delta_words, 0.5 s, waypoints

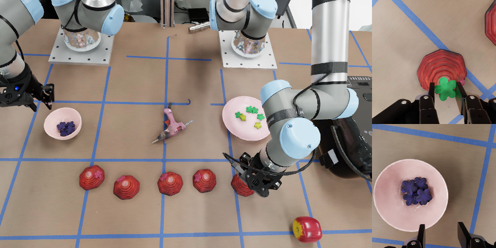R -420 681 431, 0 100 0, -98 0 -20, 43. L 258 736 225, -4 100 1, -73 -4 68, 29. Camera 802, 6 87 49, 100 -7 0

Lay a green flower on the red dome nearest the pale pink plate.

R right 0 open 1 L left 2 down 7 near 2 tipnear 1 close 29
